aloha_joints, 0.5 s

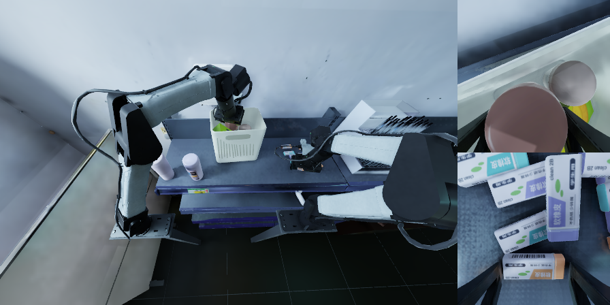R joints -13 77 34 -36 0 -2, 225 -360 14, 20 -4 -98, -18 -98 0, 68. L joints -45 122 122 -65 -9 -24, 378 -31 178, 40 -18 -90, -34 -94 4, 63. Camera -83 3 553, 61 -3 -79, -3 -100 2
[-0.783, 2.137, 2.130, -1.129, -0.160, -0.412, 0.64, -0.222, 1.339, 0.598, -0.623, -0.002, -0.043, 0.70]

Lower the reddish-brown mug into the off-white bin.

[-0.783, 2.156, 2.130, -1.136, -0.187, -0.410, 0.45, -0.222, 1.339, 0.598, -0.623, -0.002, -0.043, 0.69]
